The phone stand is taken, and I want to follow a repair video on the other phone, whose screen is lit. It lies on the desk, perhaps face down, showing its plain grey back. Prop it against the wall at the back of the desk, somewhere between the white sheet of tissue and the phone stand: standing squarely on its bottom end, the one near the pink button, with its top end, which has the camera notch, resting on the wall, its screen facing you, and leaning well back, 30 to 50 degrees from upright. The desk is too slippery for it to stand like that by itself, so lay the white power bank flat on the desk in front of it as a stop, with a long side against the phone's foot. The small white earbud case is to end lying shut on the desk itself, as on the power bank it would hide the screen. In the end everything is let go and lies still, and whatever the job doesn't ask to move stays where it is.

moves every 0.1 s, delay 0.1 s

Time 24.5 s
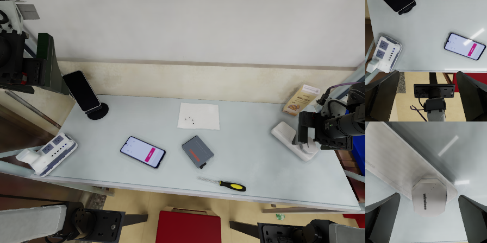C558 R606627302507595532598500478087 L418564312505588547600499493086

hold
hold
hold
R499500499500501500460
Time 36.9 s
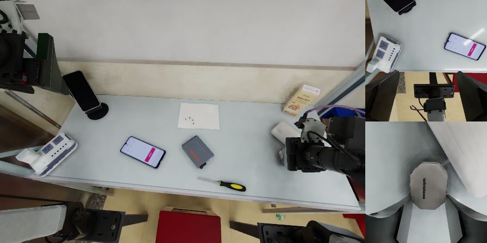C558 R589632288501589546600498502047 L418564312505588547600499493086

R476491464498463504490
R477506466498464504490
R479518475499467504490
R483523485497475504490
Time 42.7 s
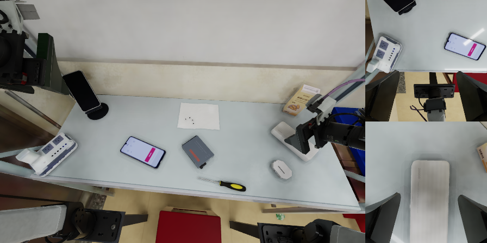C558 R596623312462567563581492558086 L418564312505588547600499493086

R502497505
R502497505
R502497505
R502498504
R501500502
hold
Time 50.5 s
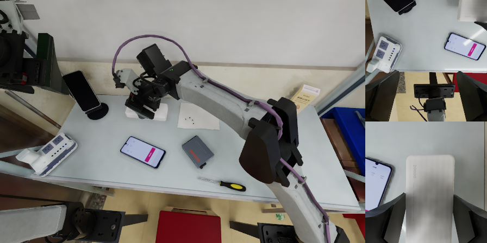C558 R456615332426566510510497599066 L418564312505588547600499493086

R493505504503498501490
R492497505504498503490
R489491508506498505490
R488490509507498506490
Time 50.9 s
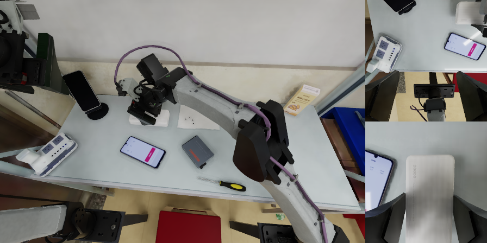C558 R457622330429571506510501599066 L418564312505588547600499493086

R488490509507498506490
R488490509507498506490
R487488510507498506490
R487487510507498506490
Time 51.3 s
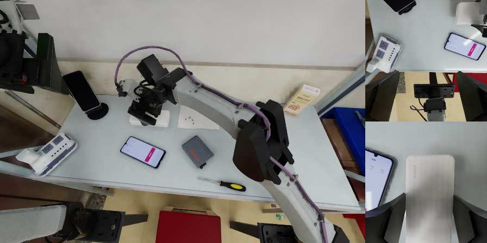C558 R458623330430571506510502599066 L418564312505588547600499493086

R487487510507498506490
R487487510507498506490
R486487511508498507490
R486486511508498507490
R486486511508498507490
R486486511508498507490
R486486511508498507490
R486486511508498507490
R487489512507499506490
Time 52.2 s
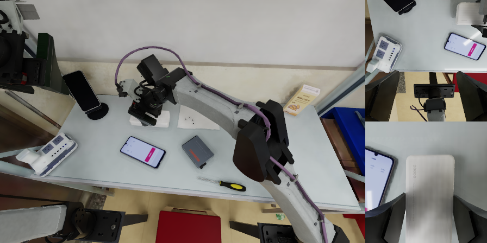C558 R458623329430571505510502599066 L418564312505588547600499493086

R488493512507499505490
R490495512506499504490
R492498512506499503490
R493498512505500503490
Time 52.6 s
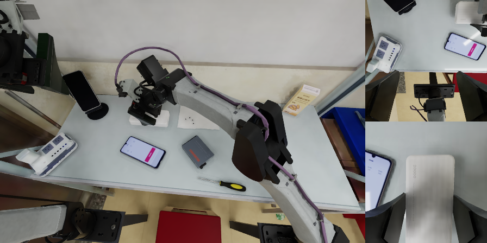C558 R457624330430571506510501600066 L418564312505588547600499493086

R494497511505500503490
R494497512505500503490
R494498512505500503490
R494498512505500503490
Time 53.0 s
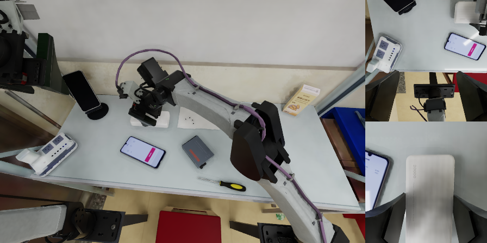C558 R457626331431572506510501600066 L418564312505588547600499493086

R494499513505499503490
R493499513506499503490
R493498512506499503490
R494498511505499503490
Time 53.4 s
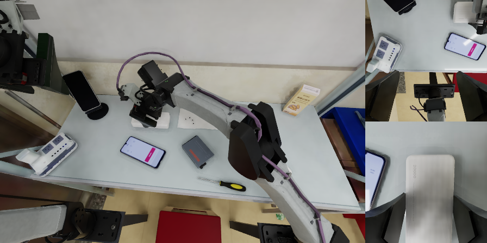C558 R457629331431573506509501600066 L418564312505588547600499493086

R494499511505499503490
R494499511505499503490
R494500511504499503490
R494500510504500503490
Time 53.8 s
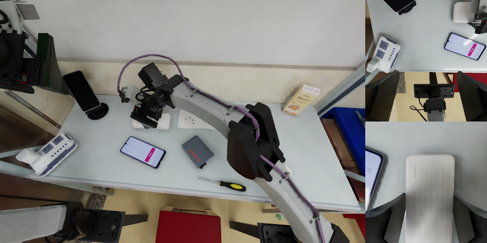C558 R457631331432573505509501600066 L418564312505588547600499493086

R494499510504500503490
R495499510504500503490
R496502509503500502490
R496504508502500502490
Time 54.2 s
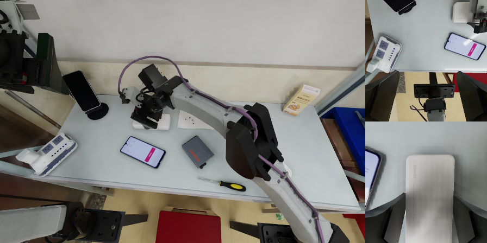C558 R457632331432573505509501600066 L418564312505588547600499493086

R497506507
R497509507501500501490
R498511506
R499514505
R500517504500501499490
R501518503
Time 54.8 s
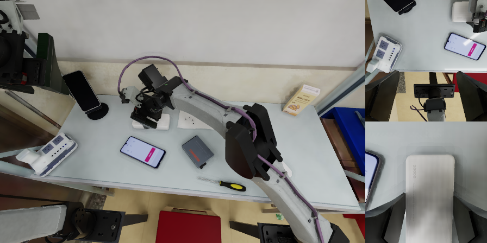C558 R456633332432573505509501600066 L418564312505588547600499493086

R502521502499501498490
R503524502498501498490
R503526501498501497490
R500500500500500500490
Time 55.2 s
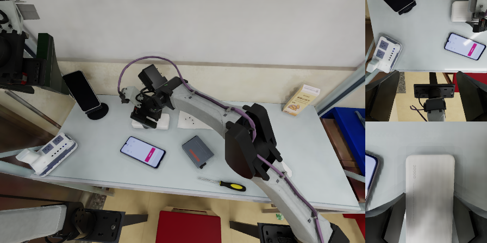C558 R456633332431572506508500600066 L418564312505588547600499493086

hold
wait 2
R500501500500500500522
R500501500500500500522
R500501500500500500520
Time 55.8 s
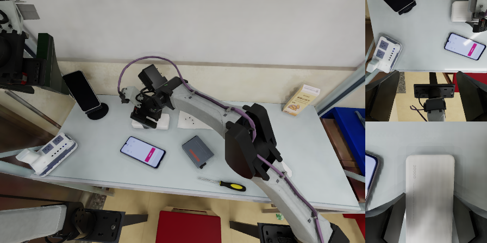C558 R456633332431572506508500600076 L418564312505588547600499493086

R501502499
R501502499
R502503499
R502503498
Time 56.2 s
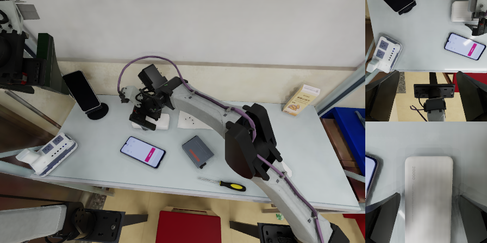C558 R456632332431572506508499600086 L418564312505588547600499493086

R502503498
R502503498
R502500500
R502497501500501500500
R501483505502501502500
R501472508504502503500
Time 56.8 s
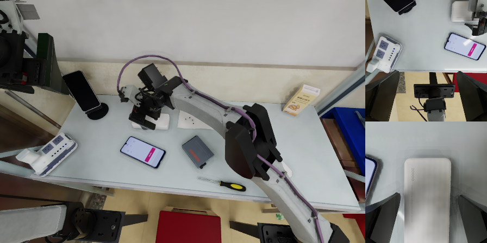C558 R455632333430571507508499600086 L418564312505588547600499493086

R505450502504504503500
R510429495504506502500
R512432471501512497500
R514447447497517492500
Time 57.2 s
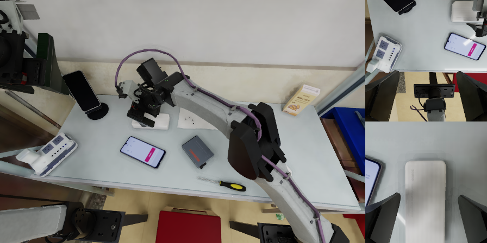C558 R456623333429569511511496599086 L418564312505588547600499493086

R510481427492521487500
R501507420490523485500
R500532432490523484500
R504543448491524484500
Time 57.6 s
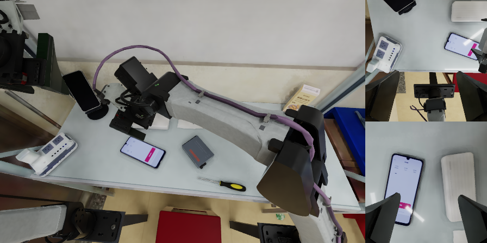C558 R456613310438577515523499597086 L418564312505588547600499493086

R507537475495520489500
R507529496498517493500
R507522506500512495500
R505521507500509496500
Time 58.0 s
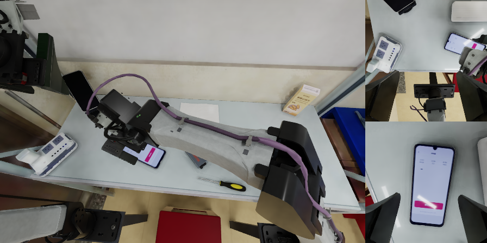C558 R454621299447583518536502593086 L418564312505588547600499493086

R506522504499506496500
R507522502499505495500
R508523501498504495500
R509523501498504494500
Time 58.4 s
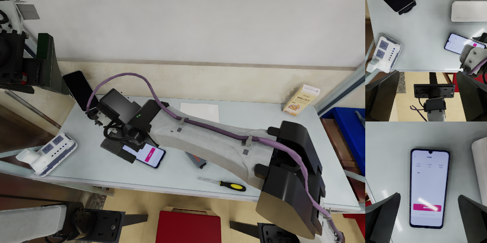C558 R454621300446582521539501592086 L418564312505588547600499493086

R509523500498503494500
R509523500498503494500
R509524500498503494500
R509524500498503494500
R509523500498503494500
R509524500498503494500
R509524500498503494500
R509524500498503494500
R509524500498503494500
R509524500498503494500
R508522500498503494500
R507515500499503496500
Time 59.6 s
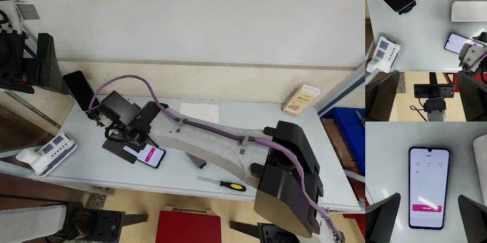C558 R454624300449583521540501592086 L418564312505588547600499493086

R504506500
R503500500
R501496501
R500496501
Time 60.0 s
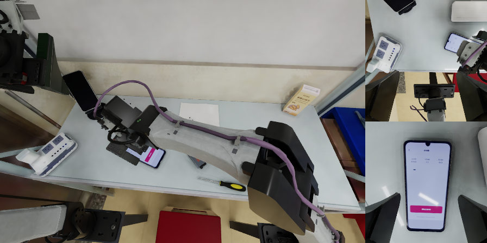C558 R456628300452585521541501591086 L418564312505588547600499493086

R500496501
R500496501
R500496501
R500496501
R500496501
R500498498499500500500
R499499495498499500500
R499500494497499500500
R499503494497499499500
R500505493497499499500
R500507493497500498500
R501509494497499498500
R502512495497499497500
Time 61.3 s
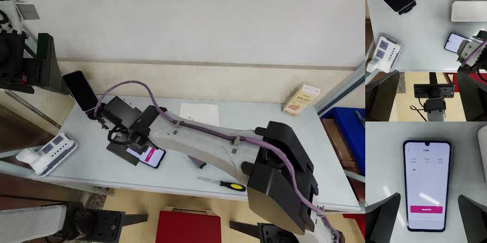C558 R456628300452585521542501591086 L418564312505588547600499493086

R503512496497499497500
R502512496497499497500
R503512497497499497500
R503511497497499497500
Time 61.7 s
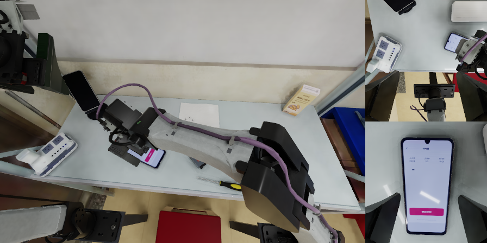C558 R456631300454586520542502591086 L418564312505588547600499493086

R503510497497498497500
R503510497497498497500
R503509497498499497500
R503509497498499497500
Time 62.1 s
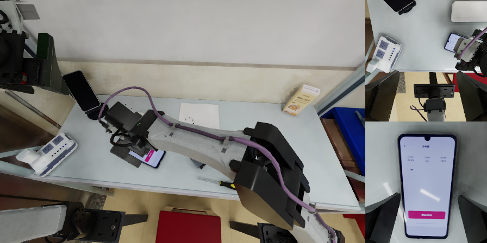C558 R457634300455587519543502590086 L418564312505588547600499493086

R503509497498499497500
R500500500500500500500
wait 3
R500501500500500500460
R500501500500500500460
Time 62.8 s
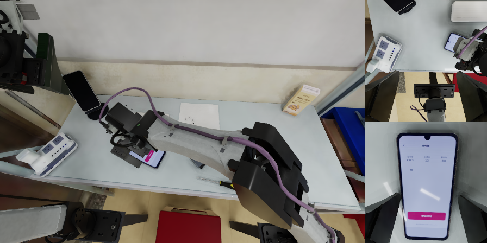C558 R457635299456588519543502590081 L418564312505588547600499493086

R500501500500500500460
R501501500500500500460
R501501500500500500460
R501501500
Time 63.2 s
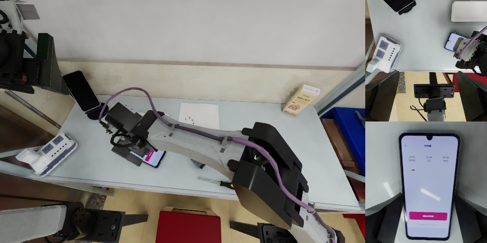C558 R457635300456587519543502590076 L418564312505588547600499493086

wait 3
R499494501
R498487501501500501490
R497468505505503505490
R497451509508507508490
R502433523517517514490
R506416535526526520490
R505404547534533527490
R500398557539537532490
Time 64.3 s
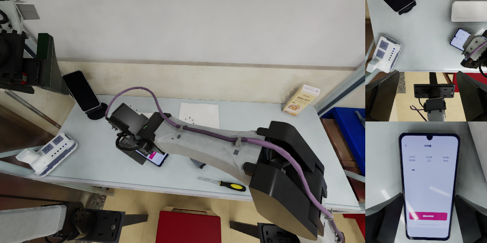C558 R463630303458584535556494583076 L418564312505588547600499493086

R500403562541539535490
R504411562542541535490
R508416561542542534490
R510413560542542535490
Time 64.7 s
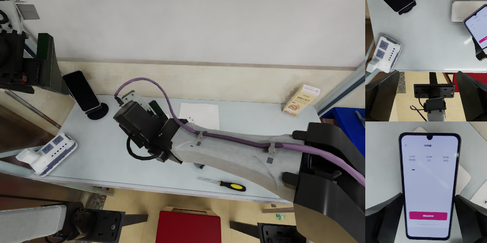C558 R466617319463557573582483554076 L418564312505588547600499493086

R508415562542541535490
R508429564540540533490
R502456561534535527490
R498470559529531522490
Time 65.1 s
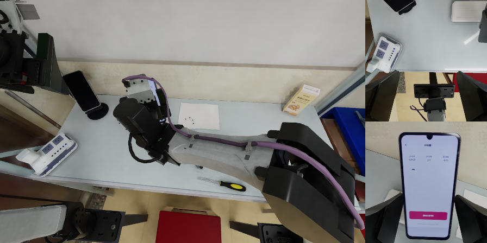C558 R467604336484519597598493517076 L418564312505588547600499493086

R497472543522523517490
R496470528516515513490
R497467514511509510490
R495467509508505509490
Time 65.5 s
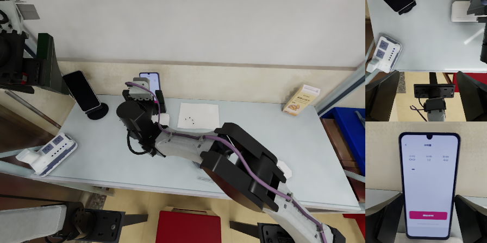C558 R465609349504502600600500496076 L418564312505588547600499493086

R497470506507503507490
R497475504505502505490
R497478503505501504490
R497478503504501504490
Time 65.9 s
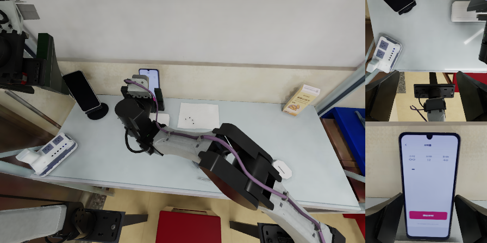C558 R465607350507499600600503493076 L418564312505588547600499493086

R496478503504501505490
R497477503505501505490
R496477503505500505490
R496477503504500505490
